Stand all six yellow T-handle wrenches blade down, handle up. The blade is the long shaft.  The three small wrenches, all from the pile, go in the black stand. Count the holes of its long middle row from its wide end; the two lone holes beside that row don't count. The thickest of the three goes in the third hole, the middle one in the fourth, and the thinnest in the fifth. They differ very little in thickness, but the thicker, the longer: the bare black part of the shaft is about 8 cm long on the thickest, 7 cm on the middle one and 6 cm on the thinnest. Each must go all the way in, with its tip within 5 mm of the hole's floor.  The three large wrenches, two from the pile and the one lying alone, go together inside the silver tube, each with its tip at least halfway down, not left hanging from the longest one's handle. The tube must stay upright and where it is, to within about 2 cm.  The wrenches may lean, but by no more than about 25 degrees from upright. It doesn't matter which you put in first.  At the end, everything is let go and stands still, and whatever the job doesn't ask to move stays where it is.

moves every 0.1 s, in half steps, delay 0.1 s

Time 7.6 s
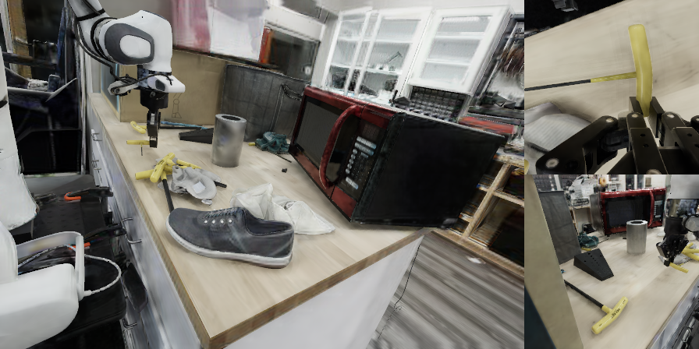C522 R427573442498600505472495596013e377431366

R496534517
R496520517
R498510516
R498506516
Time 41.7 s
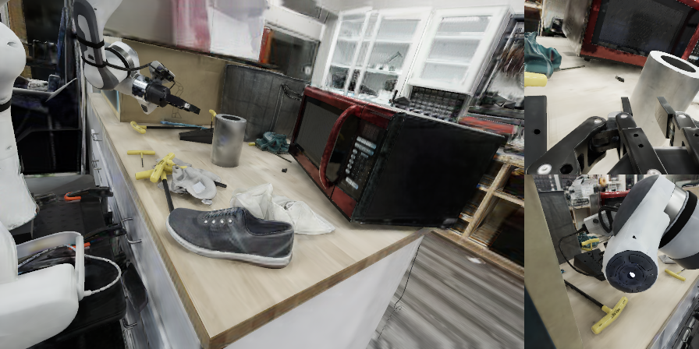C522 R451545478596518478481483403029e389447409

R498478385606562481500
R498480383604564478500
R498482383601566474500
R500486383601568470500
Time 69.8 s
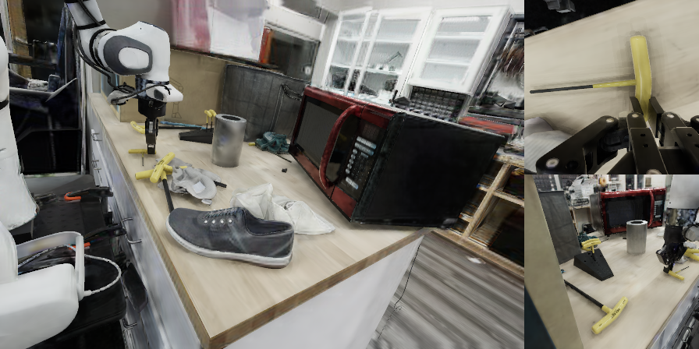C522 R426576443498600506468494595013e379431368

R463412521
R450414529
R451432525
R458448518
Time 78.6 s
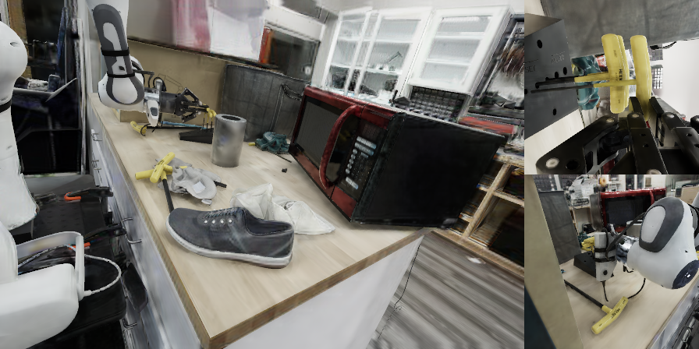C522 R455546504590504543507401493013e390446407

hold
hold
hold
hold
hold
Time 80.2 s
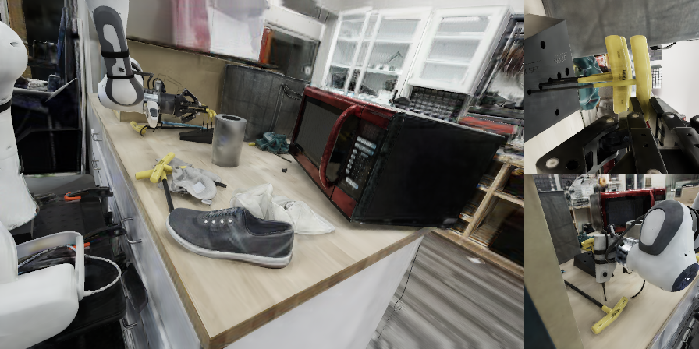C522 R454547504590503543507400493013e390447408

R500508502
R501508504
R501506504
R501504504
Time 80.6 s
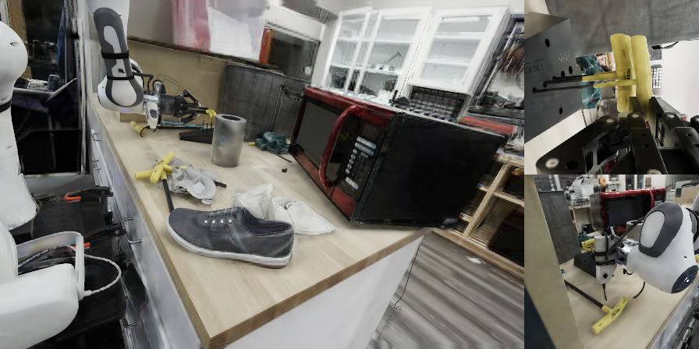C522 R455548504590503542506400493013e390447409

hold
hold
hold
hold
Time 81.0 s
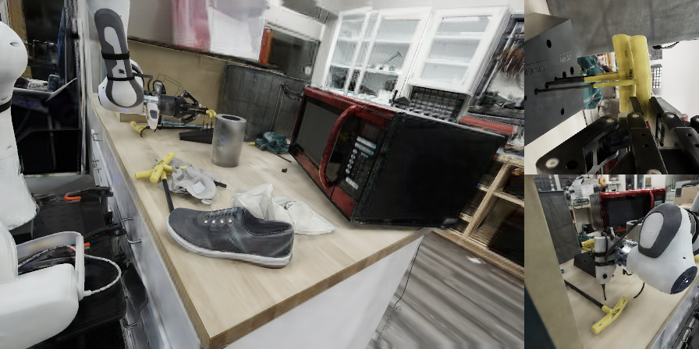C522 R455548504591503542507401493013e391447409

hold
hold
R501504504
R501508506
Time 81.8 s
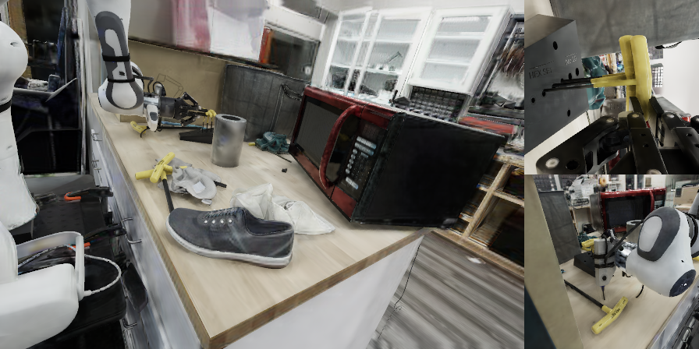C522 R454551505591503542507401492013e391449411

R502520502
R502516502
R500508502
hold
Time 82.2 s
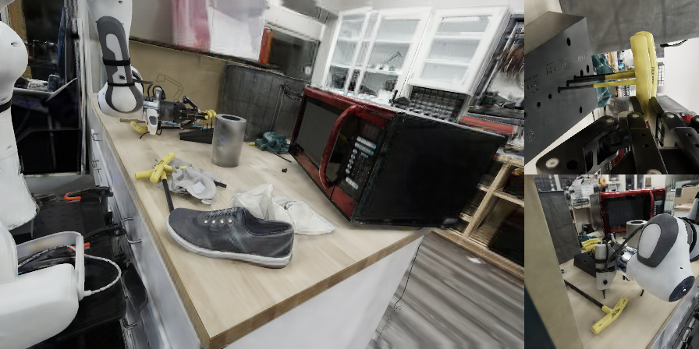C522 R454554504591503542507401492013e392450413

hold
R503498504
R503498504
hold
hold
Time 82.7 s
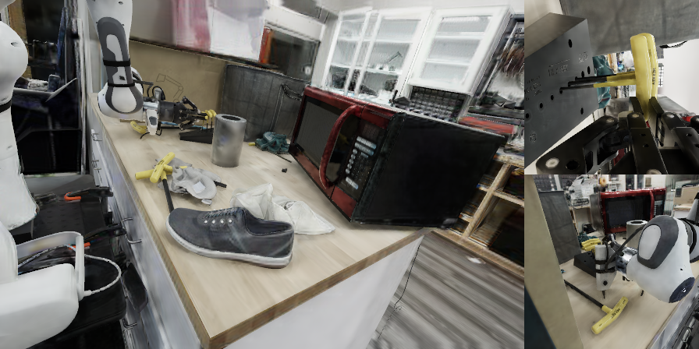C522 R454554505590503543507401492013e392451413

hold
hold
hold
hold
R500502498498500500516
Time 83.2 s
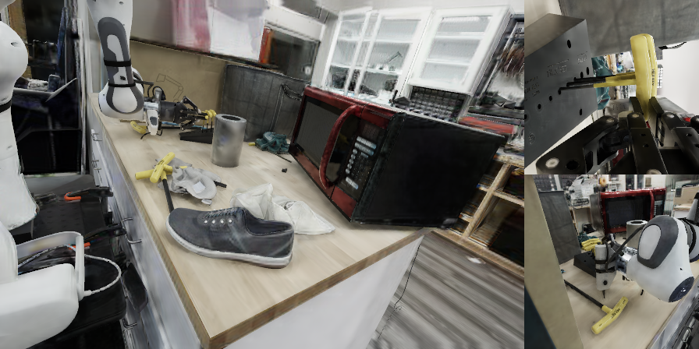C522 R455554505590502543506401492013e392451413

R500502498498500500516
R500502498498500500516
R498502500498500500508
hold
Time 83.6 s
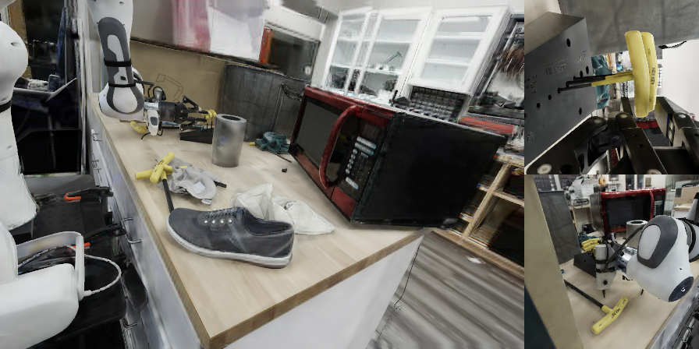C522 R455554504590502543506401492029e392451413

hold
hold
hold
hold
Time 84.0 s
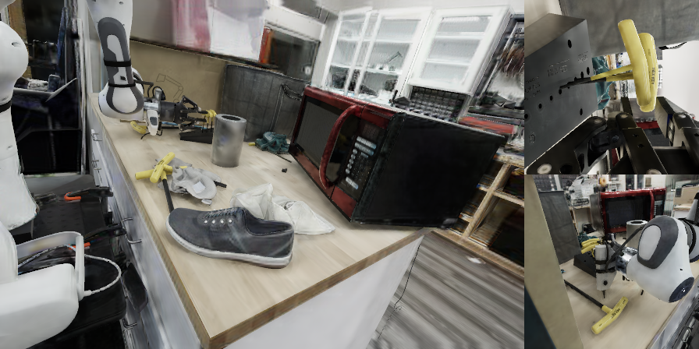C522 R454554505590502543506401492029e391451413

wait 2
R483500490
R465500481
R449496467506510513509
R439492454513522524509
R433480441528542545506
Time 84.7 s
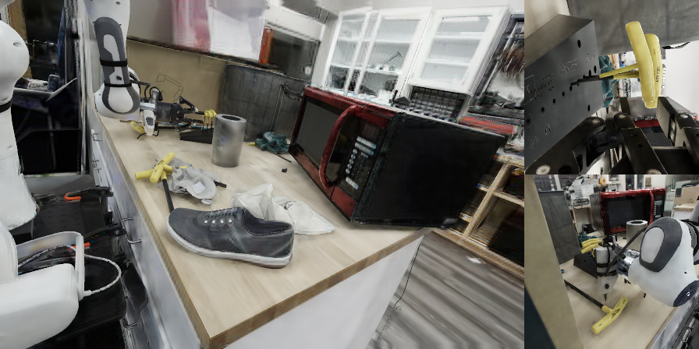C522 R450556502592506540511401492038e389449412

R432472431539558561500
R425470422550568570500
R420470420556574573500
R416478419562578572500
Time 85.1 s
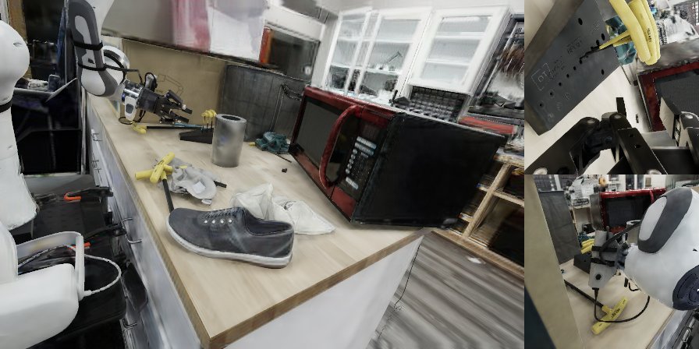C522 R438554492594532513534413466038e385444405

R414488417564582570500
R411496427566586566500
R406500436565588562500
R403504455564590558500
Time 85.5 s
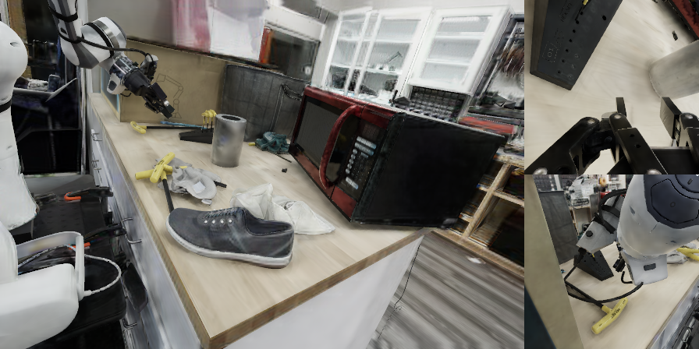C522 R423554482577563491538443427038e382438395

R401506467564592556500
R403508487562594552500
R405510501561598550500
R409512517559600548500
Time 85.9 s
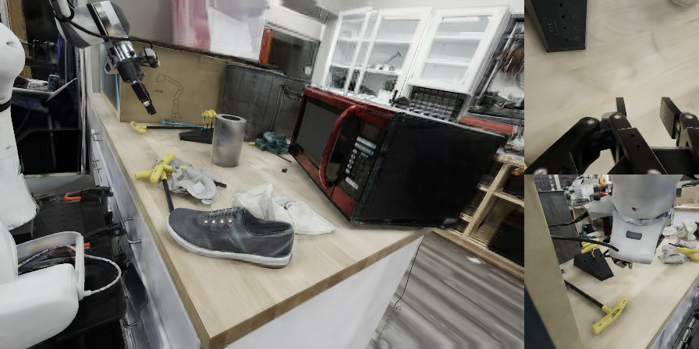C522 R408555480549586486509479403038e380435388

R413516528557602549500
R421520539553604547500
R426522547551604547500
R434526551547604546500
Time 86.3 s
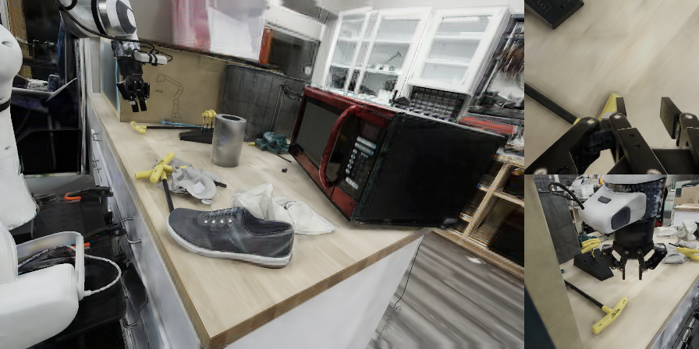C522 R395558489519598497462505407038e381435387

R443530554543604547500
R451540555534588540500
R456548559527574533500
R464550547513550522500
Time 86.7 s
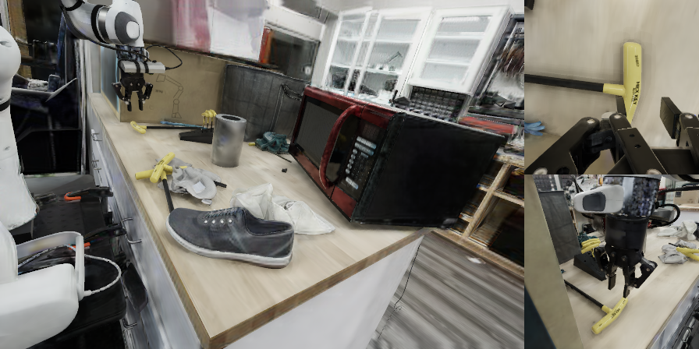C522 R387561500501599516425511435038e382436389

R469548537506530515500
R474534520499518510500
R482518513499512506500
R487508506497508505500
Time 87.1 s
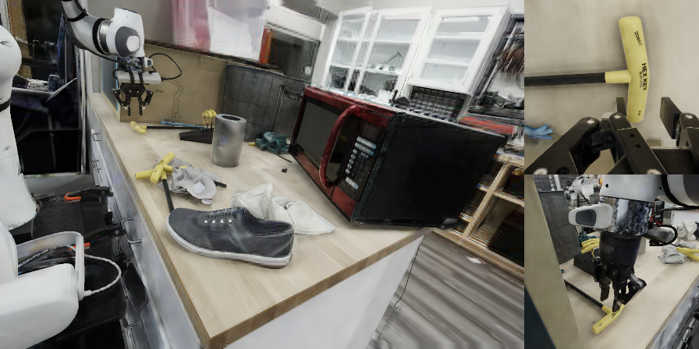C522 R385566504498598519418509444038e384438394

R490504501497506505500
R490504499496506503500
R490506497496506503500
R492506497496504503500
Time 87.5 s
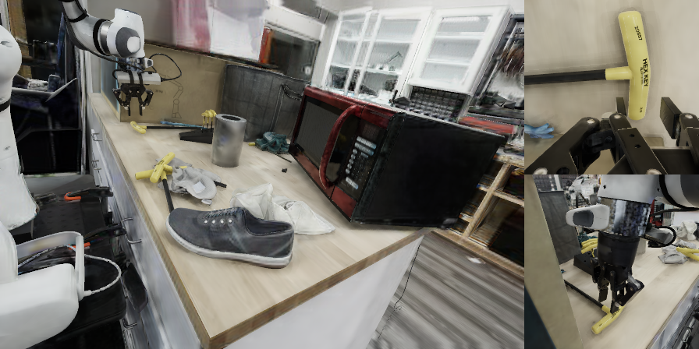C522 R384566505497598519417509445038e384438394

R494506497
R497504496
hold
hold
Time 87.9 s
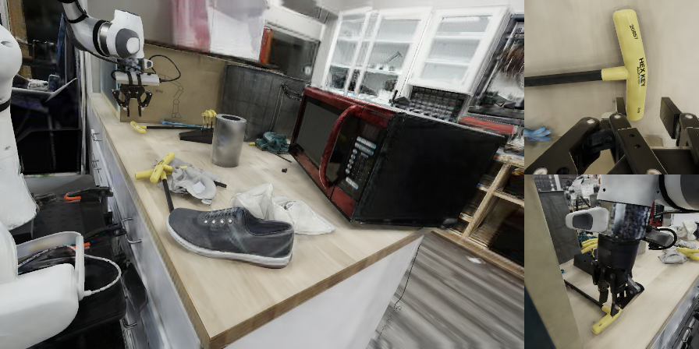C522 R384567504497598519416508446038e385438395

hold
hold
hold
hold
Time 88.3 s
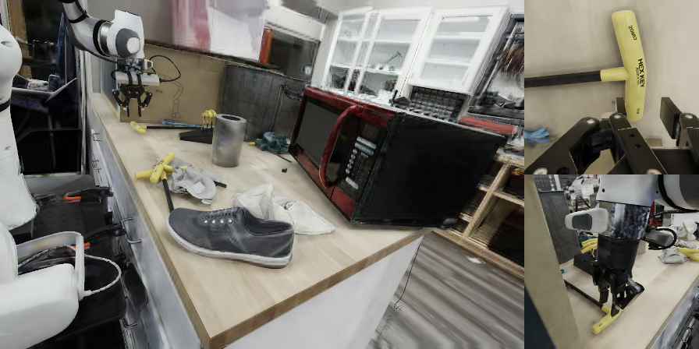C522 R383567504497598518416507446038e385439395

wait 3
R500508502
R499520506
R499534510500500498500
R498548516
R499550520
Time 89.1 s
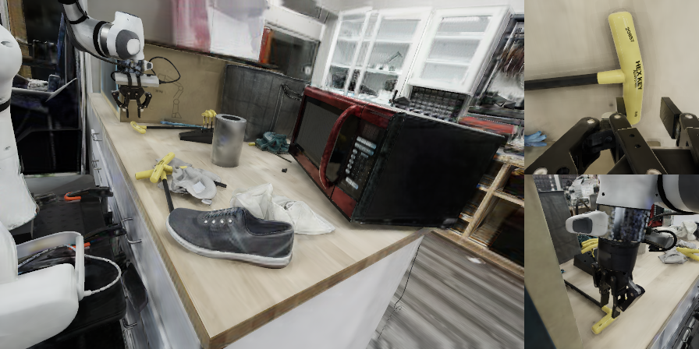C522 R383570504496599516416506446038e385439397

R499550524503500495500
R503540522505500495500
R505532520505498495500
R504522518507498495500
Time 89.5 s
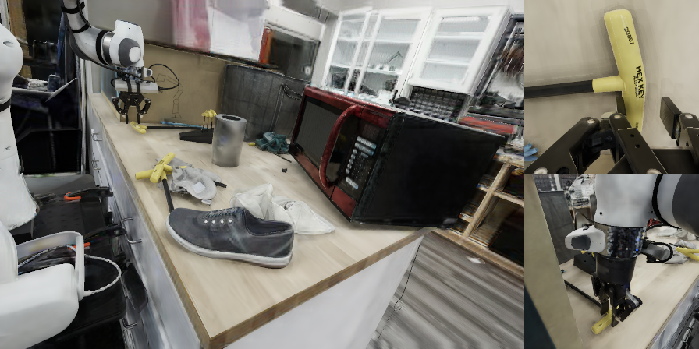C522 R382575505496599515416505447038e387442401

R506516517507498495500
R506512515506498497500
R504510514506498497500
R504508514506498497500
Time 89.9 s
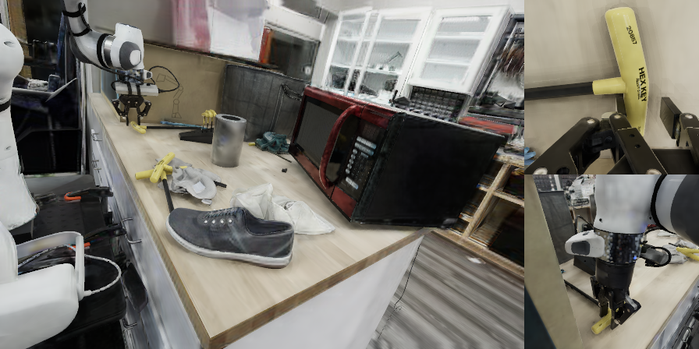C522 R382577505497599516416506446038e387442402

R506508511506498497500
R506508511506498497500
R506508511505498495500
R505508509505498495463
R501506506504500497463
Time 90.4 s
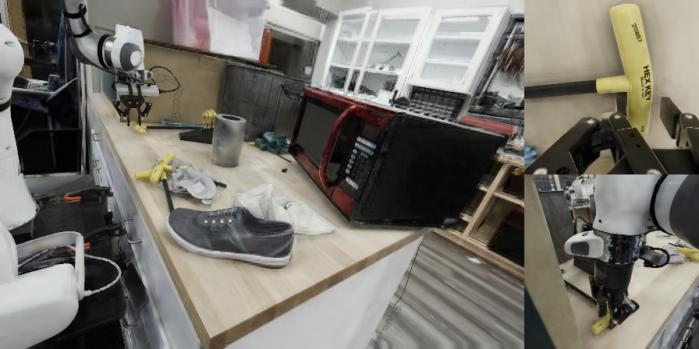C522 R383577507498598518416508446035e387443403

R498502502502500500466
R500500500500500500475
R500500498500500500478
R500500498500500500478
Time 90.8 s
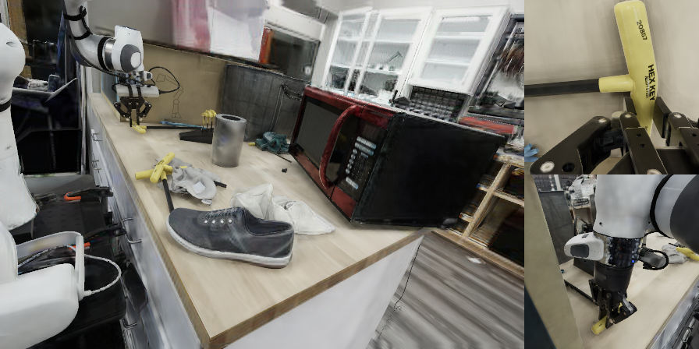C522 R383578507498598518416508446023e387443403

R500500498500500500478
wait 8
R502476498
R502454498
R509420495
R515388492
R534352483
R549326475
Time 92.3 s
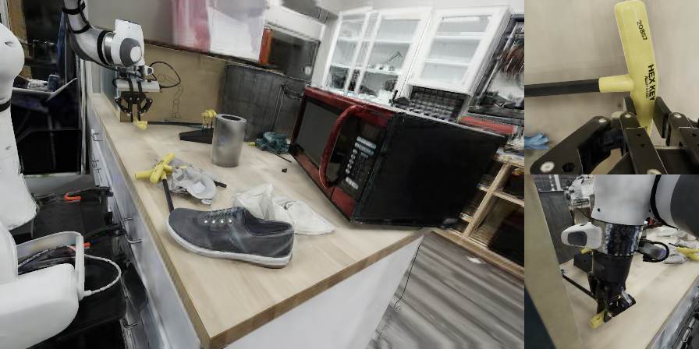C522 R385569508498598519415509448023e385440397

R564314467
R571310462498498500490
R575316457499510506490
R575322457499520510490
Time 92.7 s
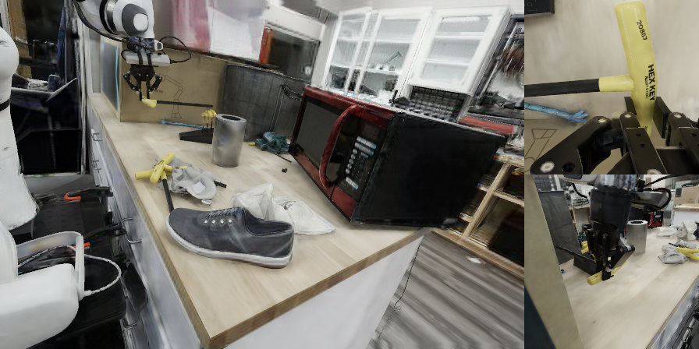C522 R396543504500598519414509450023e381434384

R579328457500540518490
R581332459503554524490
R585334460504568530490
R585338460507574533490
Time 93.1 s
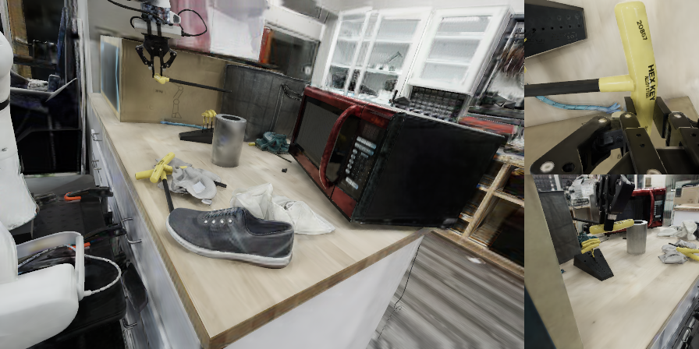C522 R411520499497598522403503475023e377432373

R586340462509578537490
R586342462511578539490
R588346462514576542490
R590348463516576544490
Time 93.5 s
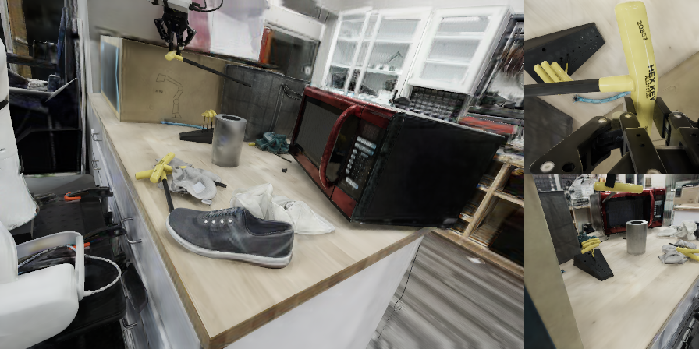C522 R427499493492595531402486517023e376431367

R594352463521574548490
R598354464525574549490
R602360464529574552490
R606364463534574554490
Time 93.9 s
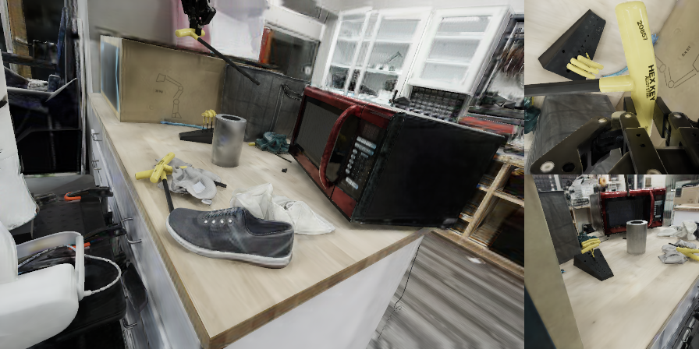C522 R446480487488588547423462551023e377431363

R610372461542574559490
R614378460551574560490
R616392462561574562490
R616404466569574559490
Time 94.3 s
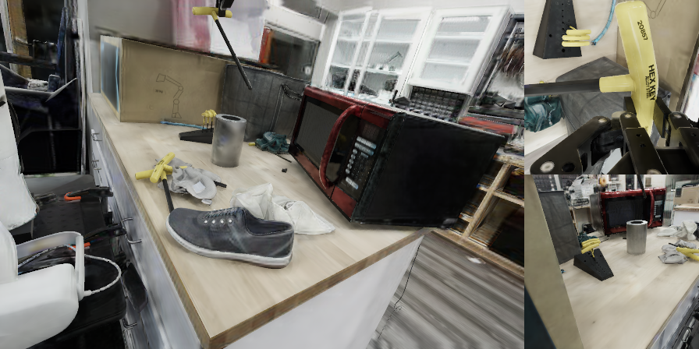C522 R466463480489570571464431563023e378431360

R605430467572568557490
R592450467576564554490
R571486470556544539490
R554514470538526523490
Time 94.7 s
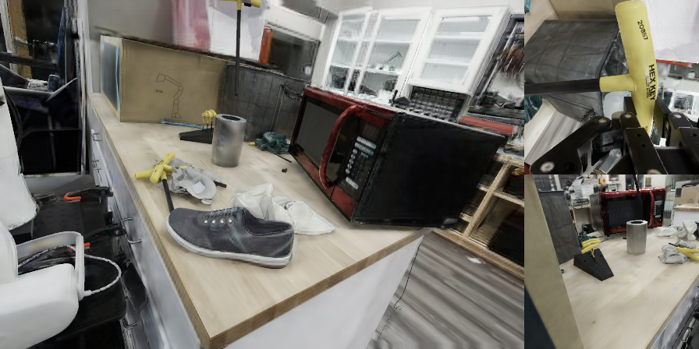C522 R485457475503539592506408539023e378431358

R528524480519510507490
R511522492512504500490
R500506502510500497490
R495492509510498497490
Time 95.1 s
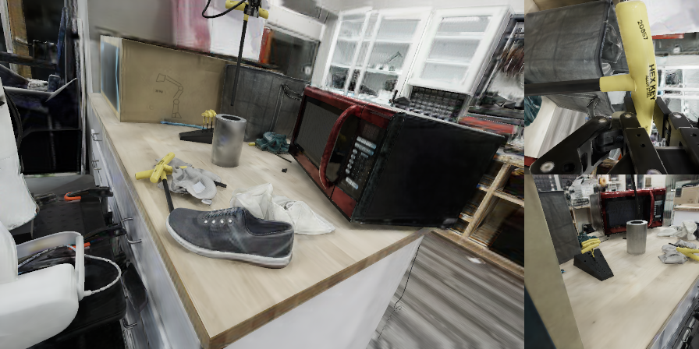C522 R489464471506535593513407534023e378431357

R495480509509498495490
R495476509509498495490
R495476509509498495490
R495476509507498495490
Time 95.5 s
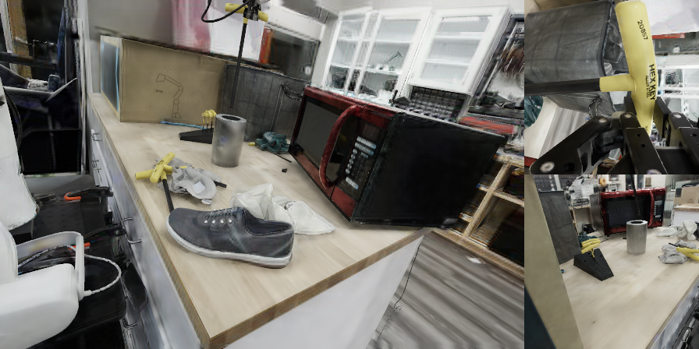C522 R489464471506534594513406533023e378431357

R495480507506498497490
R495484507
R495486505
R495488505
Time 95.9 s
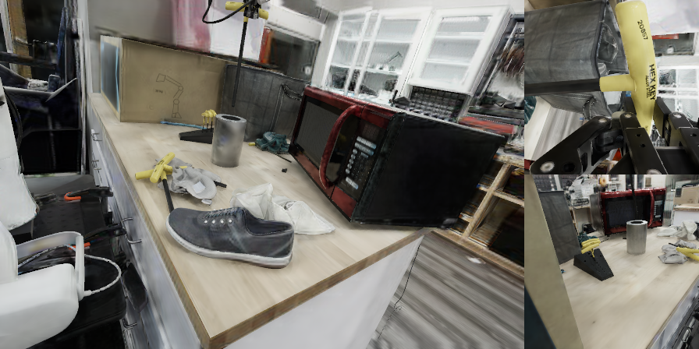C522 R489463472506532595511406531023e378431357

R496492503
R498496502
hold
hold
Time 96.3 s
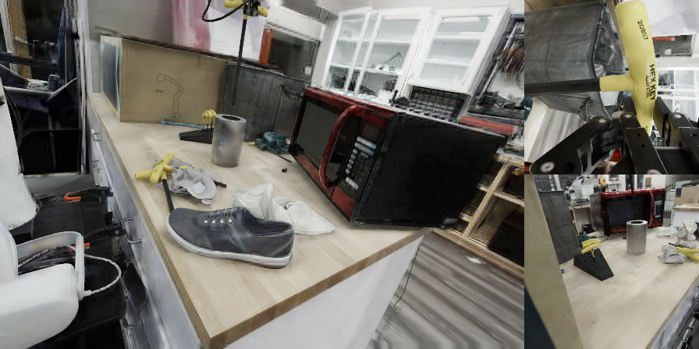C522 R488461472506531595511405531023e378431357

hold
R502518500
R504534497
R504552497
R503568495
R503578492
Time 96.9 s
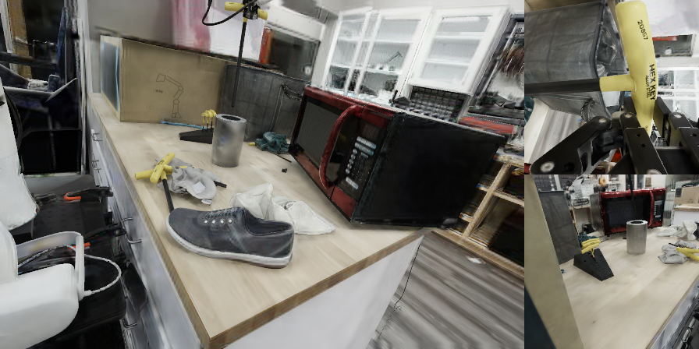C522 R488465473505531595511405530023e379431358

R504582487
R504594485
R504602485
R502610486
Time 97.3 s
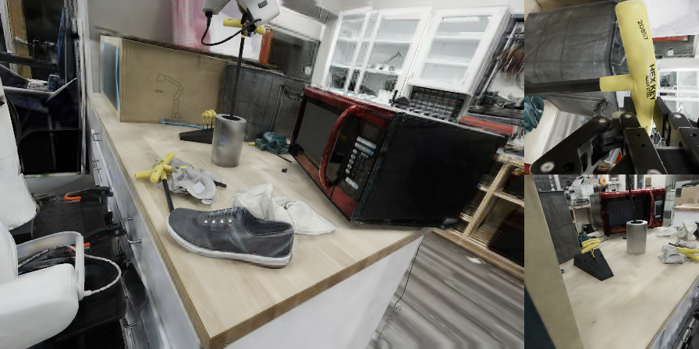C522 R489477472505531595511405530023e381431360

R502614484
R502616484
R500614484
R500608486
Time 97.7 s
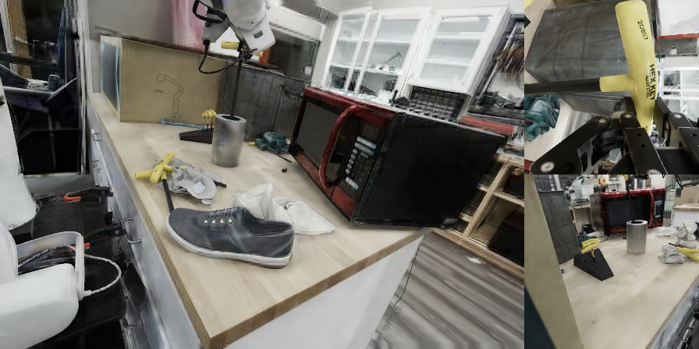C522 R489493471506531595512405531023e385431362

R498602486
R496580488
R494560489
R495540491
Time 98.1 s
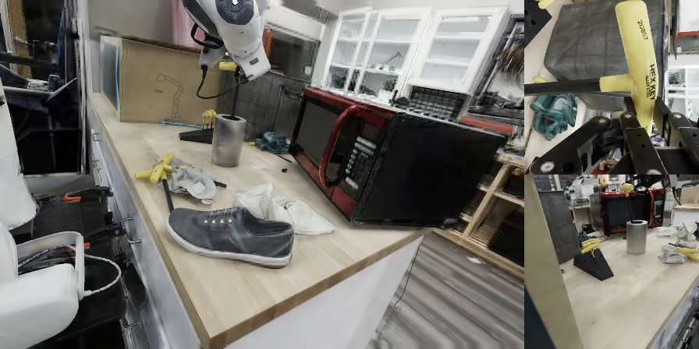C522 R490506470506532594512406531023e388432365

R493528491
R493518491
R491514491
R491510491
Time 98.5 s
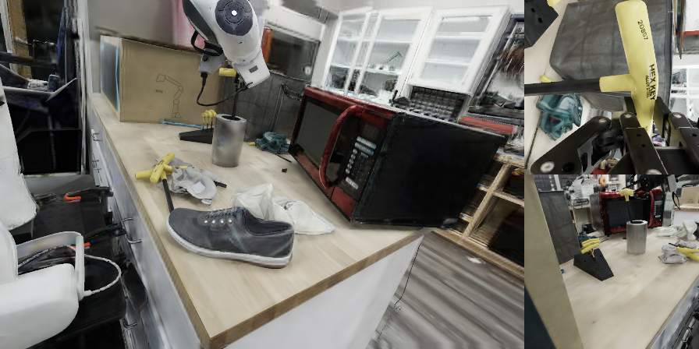C522 R490508470506532594511406531023e390432366

R491510493
R491510493
R491510493
R493508493
R495506495
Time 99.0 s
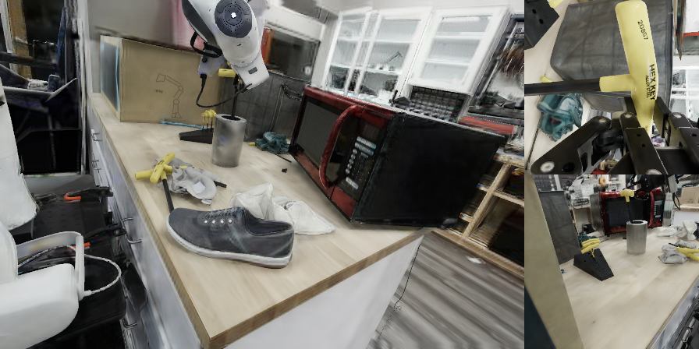C522 R489509470506532595511406531023e390432366

R497502496
hold
hold
hold
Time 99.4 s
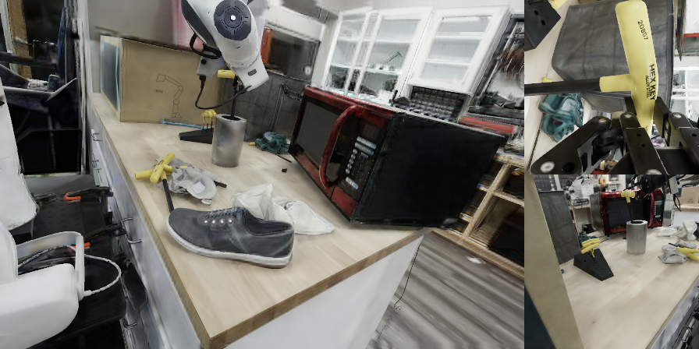C522 R489510469506531595511405531023e390432366

R498498500500500498514
R498498500500500498509
R498498500500500500509
hold
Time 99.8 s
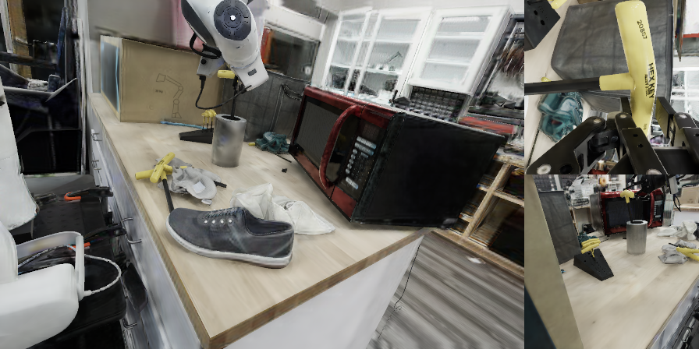C522 R489509469505531595511405530031e390432366

hold
R500504498
R500504498
R500504498
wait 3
R499498476
R497494452
R494490424
